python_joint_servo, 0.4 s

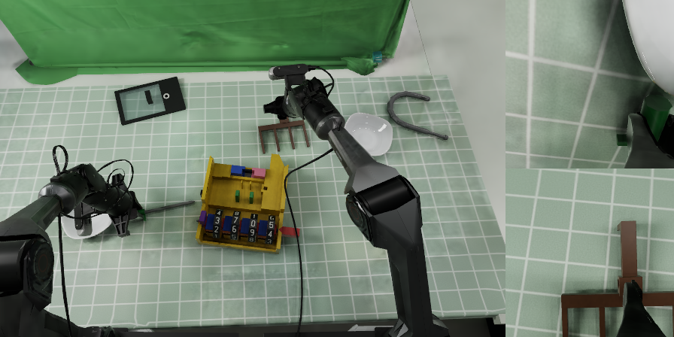R joints 21 135 -119 -8 49 19, 549 -94 80, 48 8 -87, 15 -99 0, 33. L joints 5 99 -48 -20 42 -83, 289 279 15, 6 -19 -98, 97 24 1, 16. Camera -1 -1 860, 44 0 -90, 0 -100 0
right.servo_j([0.374, 2.359, -2.070, -0.145, 0.858, 0.340])
right.gripper.move(0.033)
left.servo_j([0.095, 1.731, -0.837, -0.346, 0.737, -1.444])
left.gripper.move(0.016)

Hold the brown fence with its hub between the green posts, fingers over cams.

right.servo_j([0.377, 2.431, -2.199, -0.122, 0.927, 0.311])
left.gripper.move(0.000)
